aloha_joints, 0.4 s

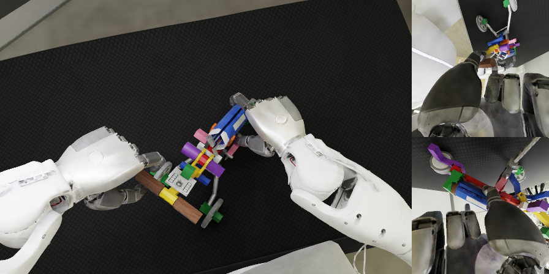R joints 20 -35 51 113 -138 14 -31, 466 -66 137, 40 33 -85, -91 16 -37, 56, tips -50 -65 199, -47 -132 200, -20 -77 100, 0 -78 94, 18 -84 82. L joints 133 -71 -45 118 -90 4 24, 363 130 280, -6 -35 -94, 71 -67 21, 23, tips -43 80 193, -41 111 193, -22 77 101, -3 78 96, 16 84 85. Camera 239 62 940, 25 -6 -97, -24 -97 0
[2.322, -1.231, -0.786, 2.054, -1.570, 0.067, 0.424, 0.24, -0.043, 0.080, 0.193, -0.041, 0.111, 0.193, -0.022, 0.077, 0.101, -0.003, 0.078, 0.096, 0.016, 0.084, 0.085, 0.356, -0.617, 0.887, 1.970, -2.403, 0.238, -0.548, 0.60, -0.050, -0.065, 0.199, -0.047, -0.132, 0.200, -0.020, -0.077, 0.100, 0.000, -0.078, 0.094, 0.018, -0.084, 0.082]

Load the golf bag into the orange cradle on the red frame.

[2.378, -1.264, -0.765, 2.046, -1.548, 0.134, 0.465, 0.25, -0.043, 0.081, 0.193, -0.041, 0.111, 0.193, -0.022, 0.077, 0.101, -0.003, 0.078, 0.096, 0.016, 0.084, 0.085, 0.335, -0.661, 0.927, 2.055, -2.367, 0.277, -0.570, 0.63, -0.050, -0.065, 0.199, -0.047, -0.132, 0.200, -0.020, -0.077, 0.100, 0.000, -0.078, 0.094, 0.018, -0.084, 0.082]
